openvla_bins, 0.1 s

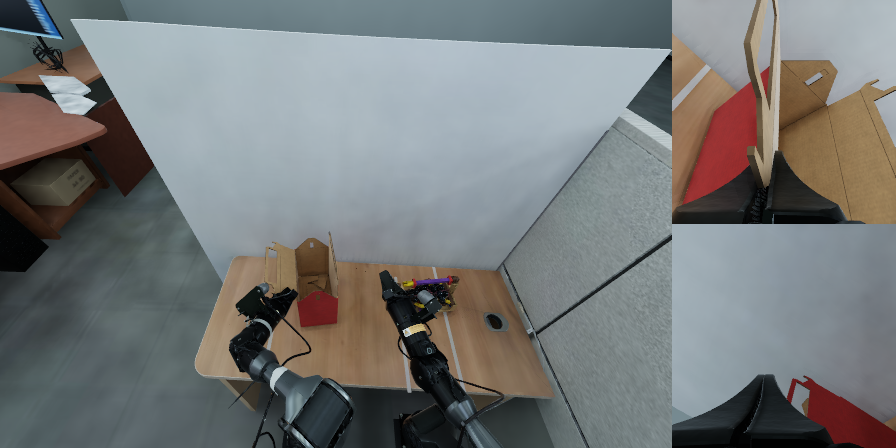R 127 132 695, -30 -77 56, 43 42 80, 0. L -145 202 807, 26 -37 89, 67 -59 -44, 3. Camera 924, 3 -69 -72

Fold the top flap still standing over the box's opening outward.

128 128 128 128 128 128 0 128 129 128 128 128 127 0
